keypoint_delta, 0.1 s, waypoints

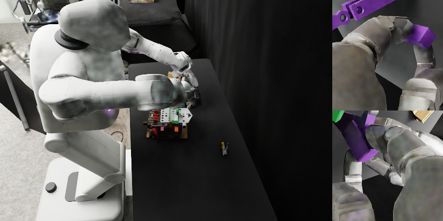R 110 909 939, -25 84 48, -96 -29 2, 15, tips -42 -83 194, -41 -106 195, -24 -78 97, -5 -82 91, 16 -87 80. L 128 980 1021, -27 74 -62, 89 44 14, 10, tips -41 85 192, -41 103 193, -25 77 99, -5 79 94, 14 83 85. Camera 1058, 0 73 69, 100 0 0

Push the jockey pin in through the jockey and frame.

R499504502486495500515504499t500500500i500500500l500500500 L500500499490496500507505503t500500500i500500500
